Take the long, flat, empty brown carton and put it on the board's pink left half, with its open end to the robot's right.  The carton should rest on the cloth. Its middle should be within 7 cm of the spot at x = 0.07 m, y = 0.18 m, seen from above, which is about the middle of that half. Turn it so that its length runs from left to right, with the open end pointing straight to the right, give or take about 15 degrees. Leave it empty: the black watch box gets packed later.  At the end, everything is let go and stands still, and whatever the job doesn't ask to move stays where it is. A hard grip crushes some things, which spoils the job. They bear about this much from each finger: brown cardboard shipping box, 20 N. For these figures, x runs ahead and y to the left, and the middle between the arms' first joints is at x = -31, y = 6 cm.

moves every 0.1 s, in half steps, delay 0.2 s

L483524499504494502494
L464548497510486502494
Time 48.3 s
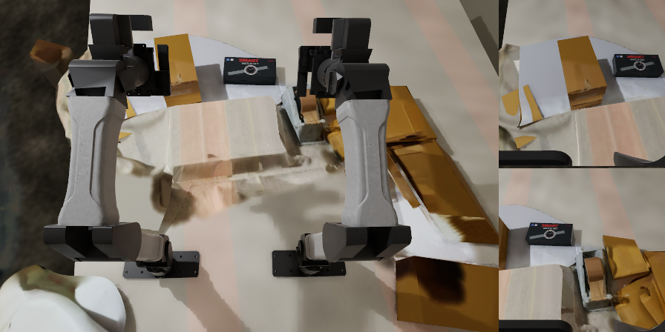C562 R542636374497565576600500504073 L445637373499565576600500501074

L454566494512484503500
L446570497513480506496
L445562510519478507493
L448556512519480507500
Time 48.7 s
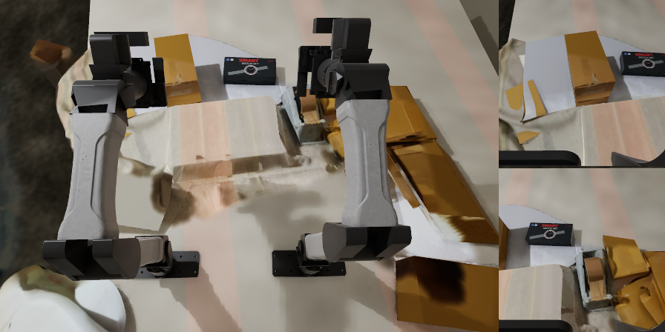C562 R542636374497565576600500504073 L440646370494563577600500507063

L445558510520480505496
L442558511522478506493
L445558510522480506500
L446560508519478507496
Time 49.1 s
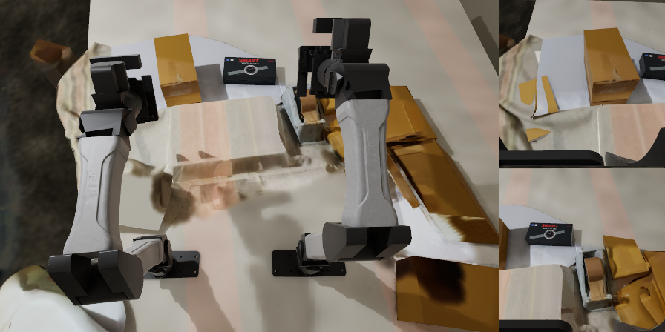C562 R542636374497565576600500504073 L432657369485557581598502517053

L443558509522478506492
L447554506522480506500
L443558505522478506495
L443558505522478506493
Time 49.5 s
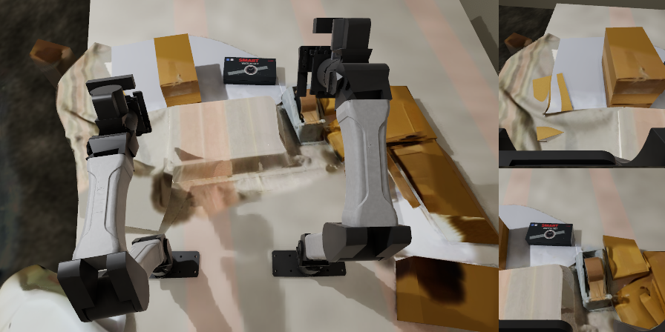C562 R542636374497565576600500504073 L424669369475551583596503527050

L447554504521480507500
L446556504521478507496
L446554504521480507493
L446554504520480505500
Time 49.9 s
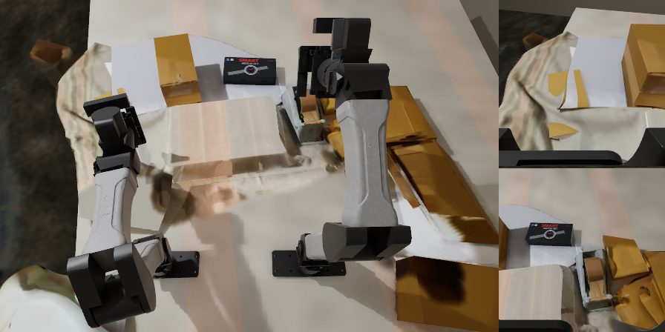C562 R542636374497565576600500504073 L417678368467545583593503536040

L459540503514484504500
L468532503514486504493
L472524503514488504494
L472532498510488502500
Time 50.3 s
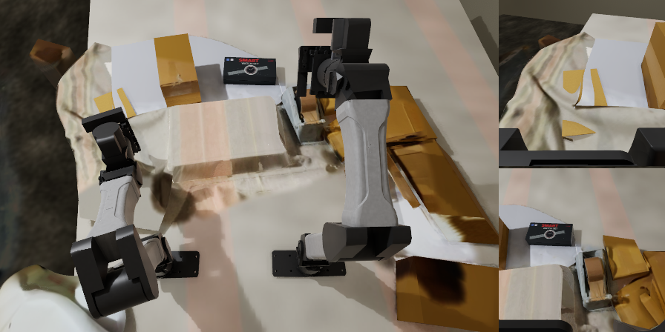C562 R542636374497565576600500504073 L410686368458537583590502544031

L475538493506488501500
L479534493504490500500
L482530492504492500500
L484530493503492499500
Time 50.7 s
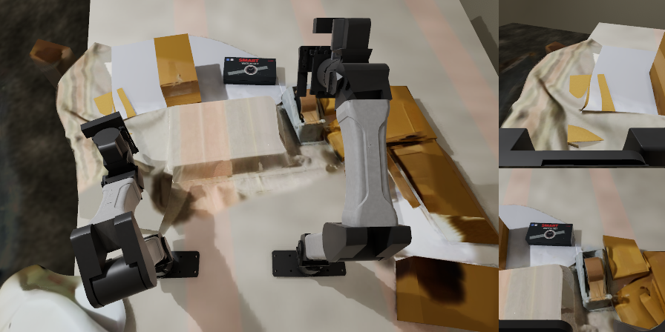C562 R542636374497565576600500504073 L407689369454532583588501548030

L484532491503492499500
L487534490501492498500
L488532488500494500500
L492526488
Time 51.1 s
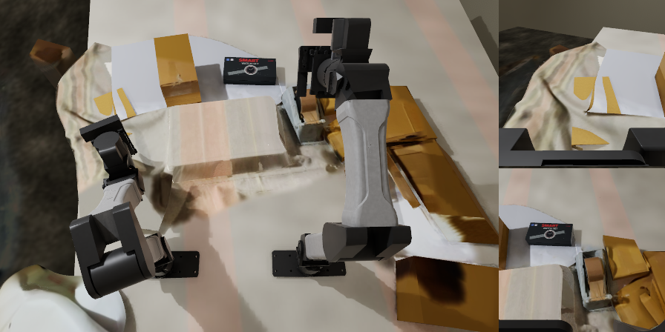C562 R542636374497565576600500504073 L405691369452529583587500550030

L494522489
L496522489
L497526488495496498500
L498528486493496497500
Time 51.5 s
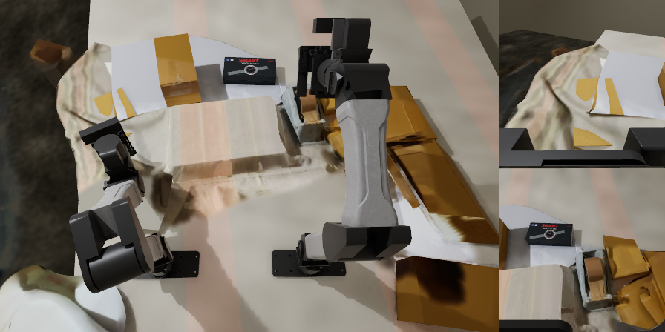C562 R542636374497565576600500504073 L404691369451526583586500551030

L500526487493496497500
L500516491495498498500
L500510496
L501506498
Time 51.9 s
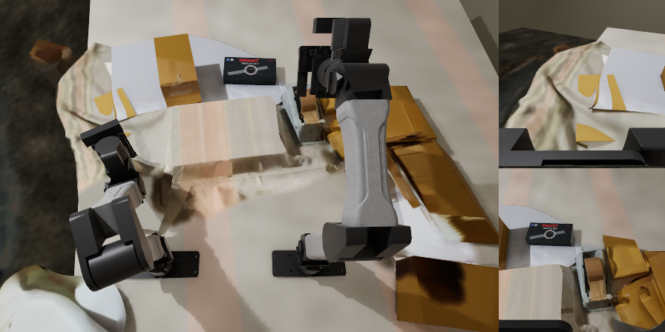C562 R542636374497565576600500504073 L404693368450529582585500552030

L501506498
L501506498
L501504498
L501504498
L503504499
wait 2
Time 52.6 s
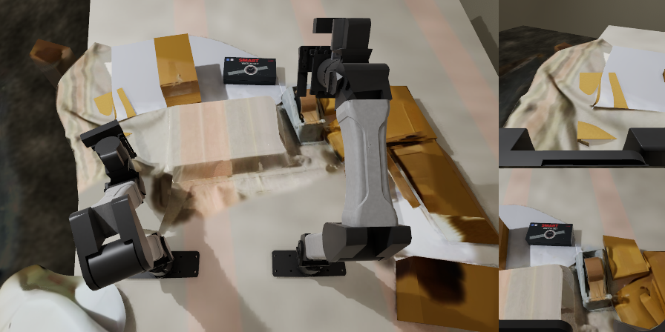C562 R542636374497565576600500504073 L404694368450529581585500552030

hold
hold
hold
L491518509
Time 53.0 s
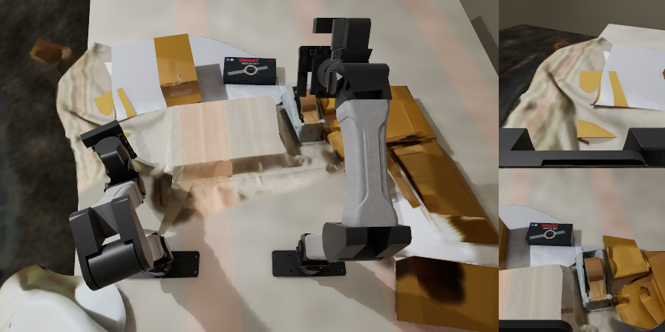C562 R542636374497565576600500504073 L404694367450530581585500552030

L484538517
L477552522
L475544526507502503500
L477520531515504507500
L482506536518504508500
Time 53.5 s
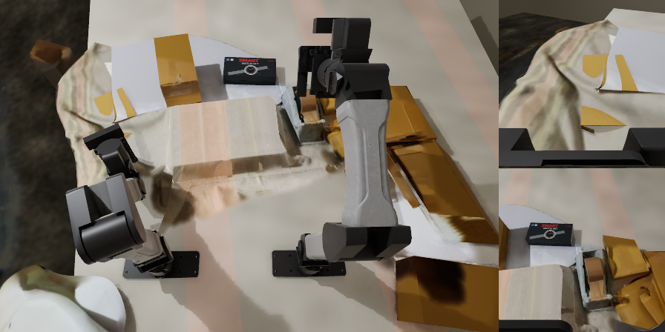C562 R542636374497565576600500504073 L401707367450538578584501554030

L484496535520504509500
L487494534518504508500
L485484533517504510500
L484478535516504509500
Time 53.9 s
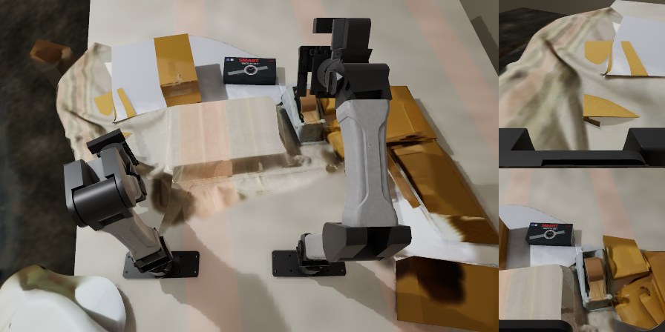C562 R542636374497565576600500504073 L400714370450537578584500554030

L482480534512504508500
L482482536510504507500
L482484536508504506500
L482488534506504505500
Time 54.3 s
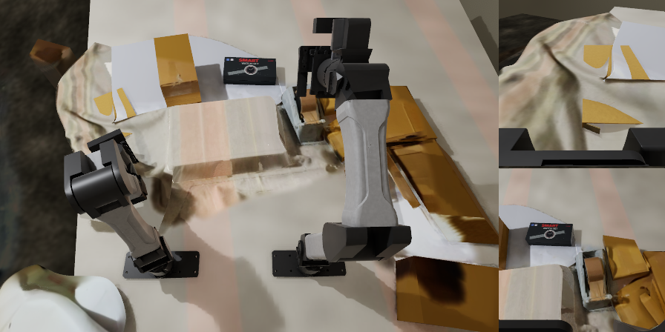C562 R542636374497565576600500504073 L398714373450533580585500553030

L483490532506504505500
L484490530505504504500
L486492526505504504500
L486494526503504503500
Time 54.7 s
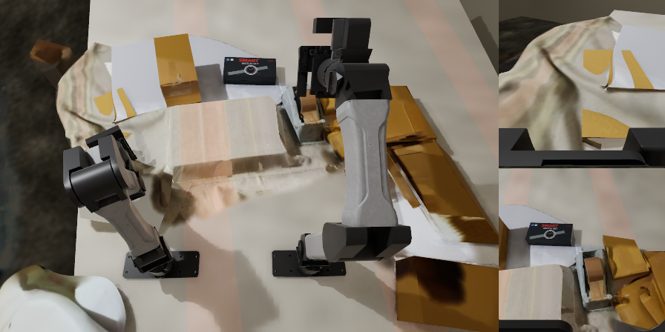C562 R542636374497565576600500504073 L396714376450532580585499553030

L486494526503504503500
L486496526503504503500
L489496519
L493496515
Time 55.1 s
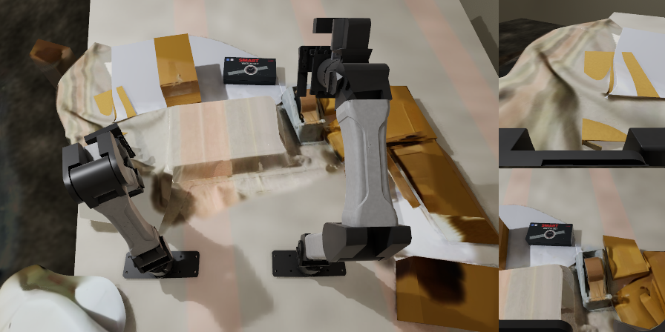C562 R542636374497565576600500504073 L395714379450531581585499553030

L495496511
L496496509
L496496509
L496496509
L495496511501504503470
L495496511501502503470
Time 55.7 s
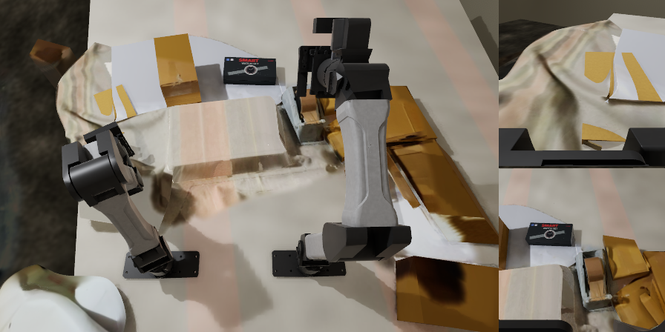C562 R542636374497565576600500504073 L394714380450531581585499552030

L496498509499502502483
L496498509
L496498509
L496498509
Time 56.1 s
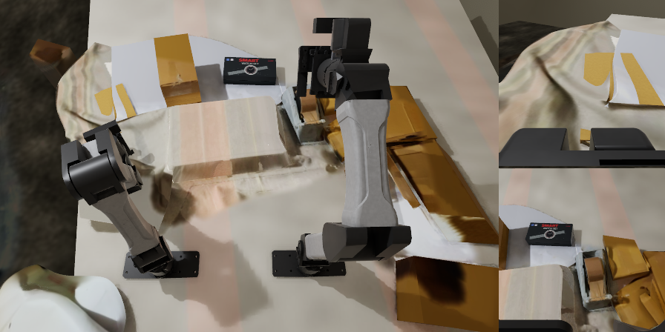C562 R542636374497565576600500504073 L393714381451530582586500551000

L498498505
L498498505
L498498504
L498498505
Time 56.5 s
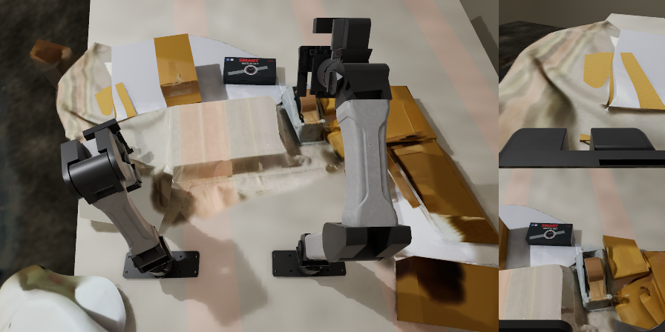C562 R542636374497565576600500504073 L393714383451530582586500551000

L498498504
hold
L499486502
L499476502
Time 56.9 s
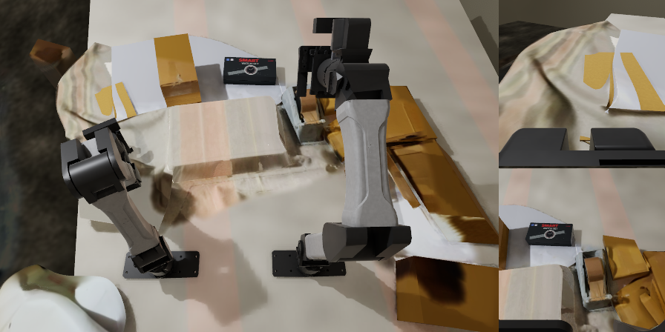C562 R542636374497565576600500504073 L393714383451530582586500551000

L503446497
L510418493
L530398478
L548394467505498502500
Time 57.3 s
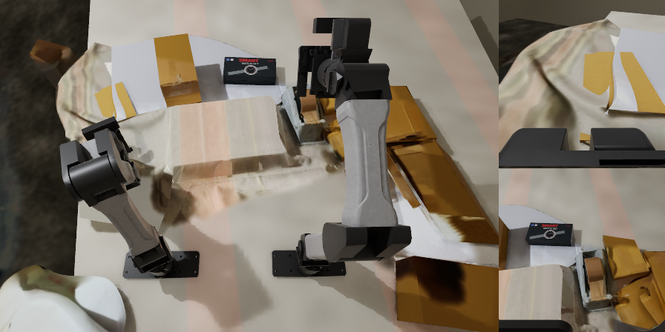C562 R542636374497565576600500504073 L393710382452532581586500551000

L569408450
L582432436495494496500
L583446428492492494500
L578450426490488493500
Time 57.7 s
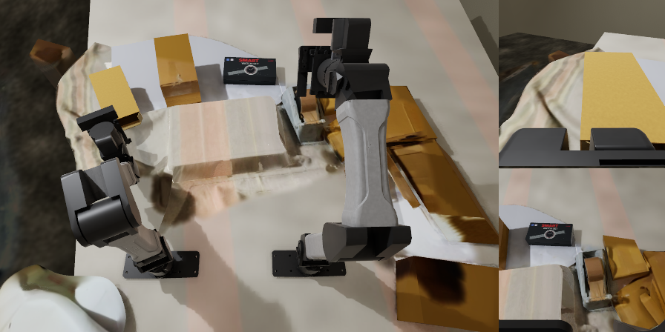C562 R542636374497565576600500504073 L400692380452525584587501549000

L548478438490488493500
L518508456490488493500
L495528472487488494500
L494526480491490496500
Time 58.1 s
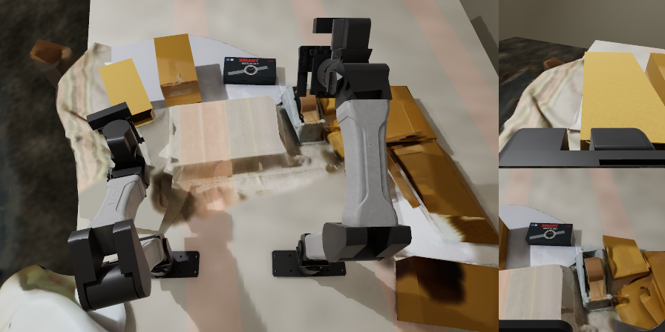C562 R542636374497565576600500504073 L413680372453525584587500549000

L495514487497492497500
L495504491502492496500
L497500492503494499500
L499500493
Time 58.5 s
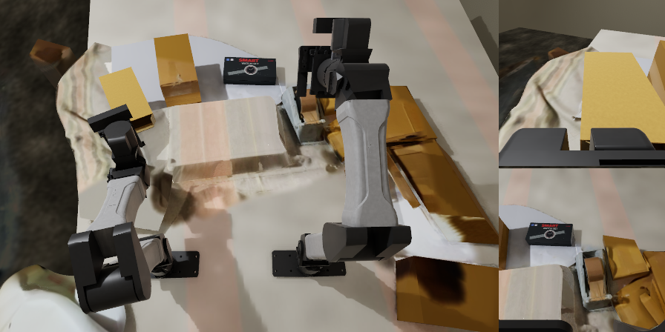C562 R542636374497565576600500504073 L412683370451530581586501551000

L502500496
L502494501
L501490503
L501490503
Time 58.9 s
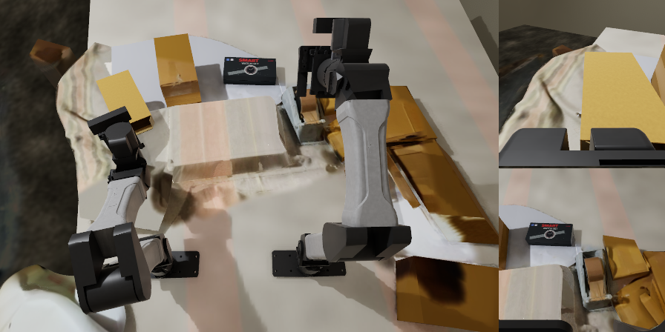C562 R542636374497565576600500504073 L411685369449531580584501554000

L501492503
L501494503
L501496503
L501498503
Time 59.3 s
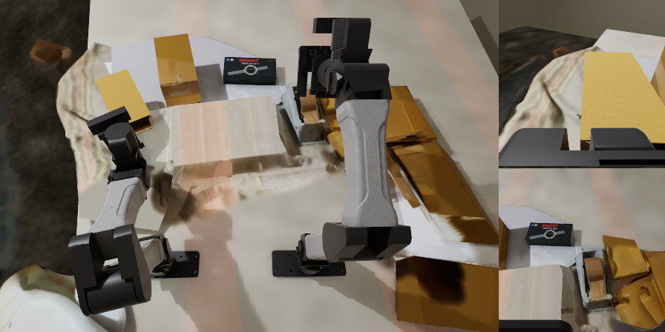C562 R542636374497565576600500504073 L411684369449530580584501554000

L501498503
L501498503
hold
hold
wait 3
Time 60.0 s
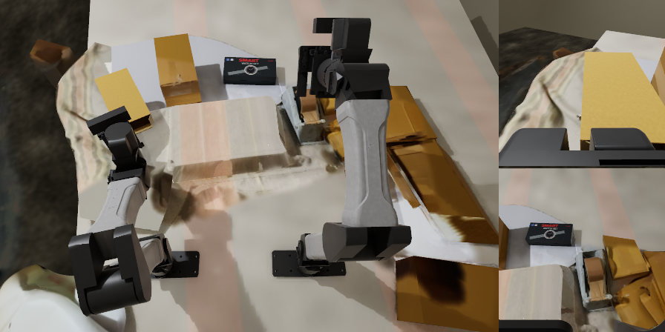C562 R542636374497565576600500504073 L411683369448529581584501554000

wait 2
L516502490
L530502478
L549502461
L556504444
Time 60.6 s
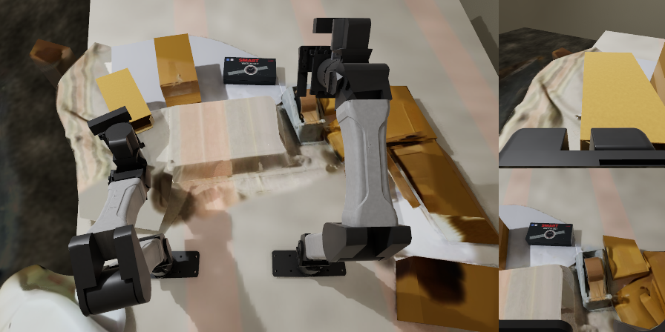C562 R542636374497565576600500504073 L414683369450529582585501552000

L545510446495494498500
L541520440491492496500
L541526435488488497500
L535530437487488499500
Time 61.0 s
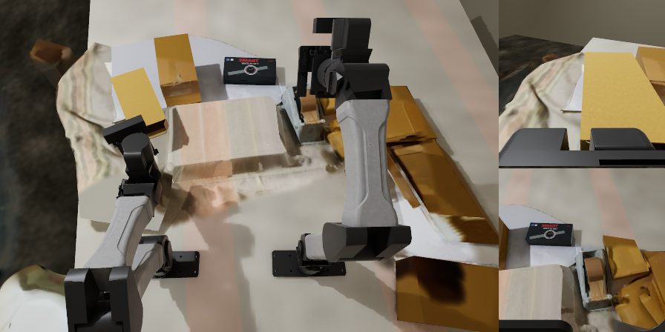C562 R542636374497565576600500504073 L424680364453524585588499548000

L539528434487488499500
L534528430487486500500
L527528436487484500500
L528526434488484503500
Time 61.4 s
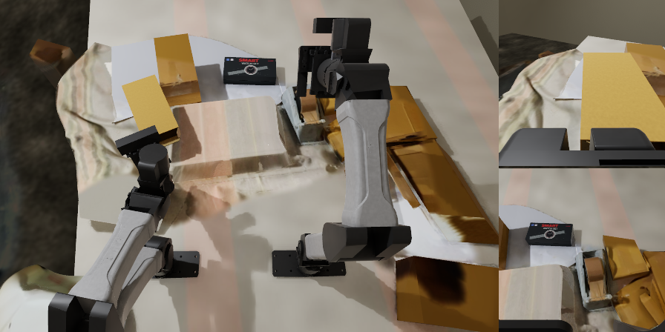C562 R542636374497565576600500504073 L435680356455525586588498547000

L528526429487482505500
L522516438491484505500
L522502438496482505500
L519492438500478504500
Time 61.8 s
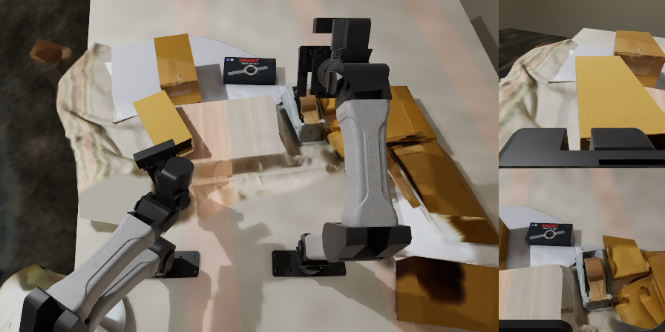C562 R542636374497565576600500504073 L446685348459529586590500543000

L519490445502480505500
L515498443504480506500
L505500441506478505500
L495504454509482504500
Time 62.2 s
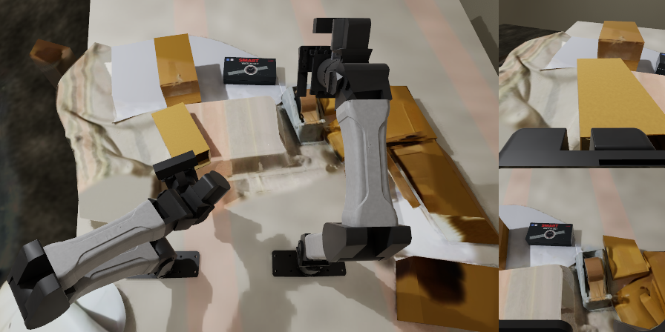C562 R542636374497565576600500504073 L455686341456532584589502546000

L487510466508486502500
L478510481509488500500
L477508492508490497500
L482504496504494502500
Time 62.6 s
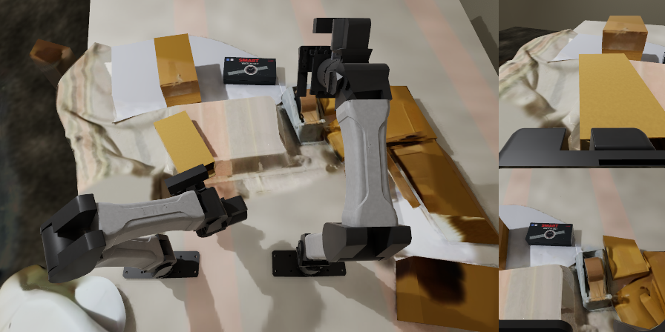C562 R542636374497565576600500504073 L458689335452529583587501550000

L486500498502496505500
L489496499501498507516
L490494498499498506516
L487494499498500508515
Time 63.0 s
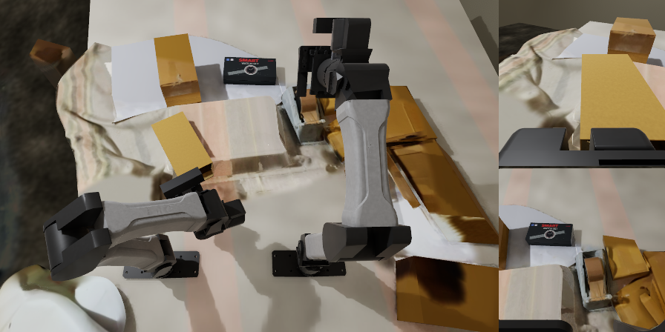C562 R542636374497565576600500504073 L457691335451529582586498552001

L487494499498500508500
L490494498498500508500
L490494498499500506500
L494494499
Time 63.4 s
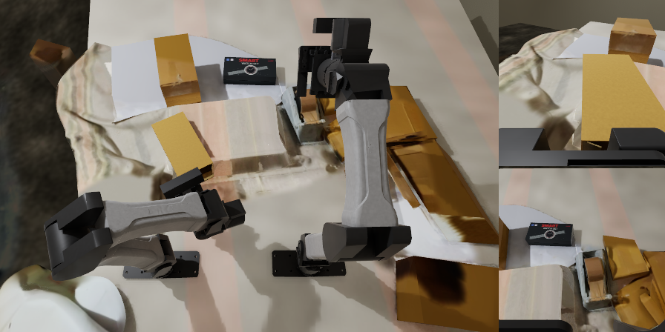C562 R542636374497565576600500504073 L456691335451529582586499552017

L500492509501500503510
L505490518502500501510
L512488527501500498515
L518486532502502495508
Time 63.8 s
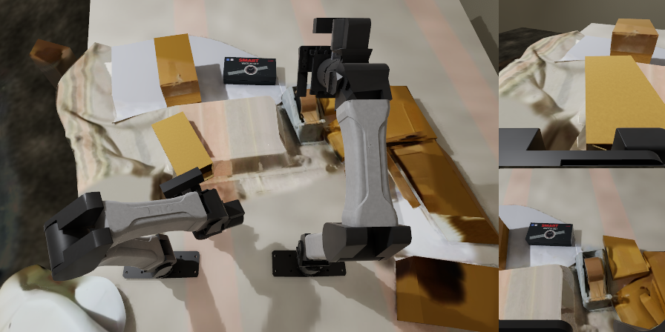C562 R542636374497565576600500504073 L454690335449528581585503552028

L544486538502502495506
L569488542502504495500
L586490548504504495500
L589492550505502494500
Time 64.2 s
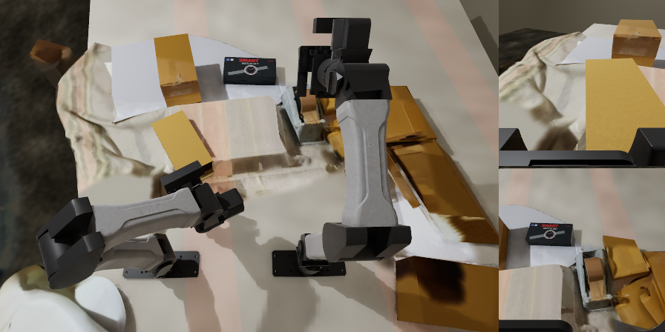C562 R542636374497565576600500504073 L457688339448528581585505553036

L584492552506502492500
L581492555504502491500
L576494559504502491500
L571494566504502491500
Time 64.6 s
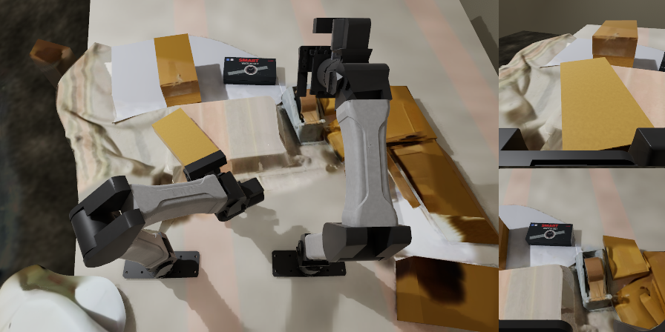C562 R542636374497565576600500504073 L468688346448528581585505552036

L569496571503502493500
L568496573503502493500
L566496577503502493500
L563496579503504493500
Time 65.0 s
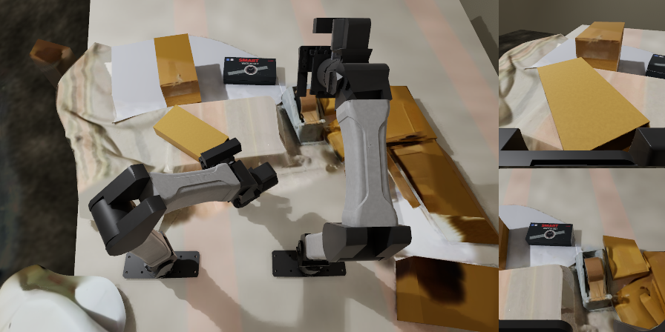C562 R542636374497565576600500504073 L475688354448528581585505553036

L557496583502504495500
L553496586502504495500
L549498591502504492500
L547498590502506492500
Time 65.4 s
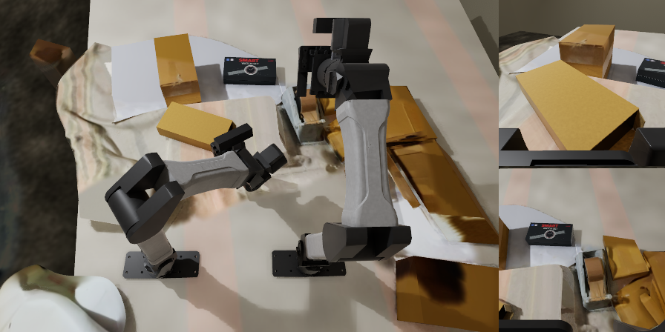C562 R542636374497565576600500504073 L482688366447527580584505554036

L544496582502508492500
L546492572502508492500
L553480533502508492500
L555470499500508491500
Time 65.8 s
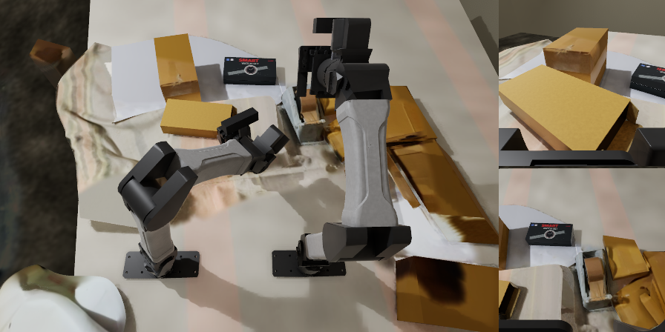C562 R542636374497565576600500504073 L484688377446526580584505555036

L552444473499506493500
L546426457498506495500
L537406453
L522394451
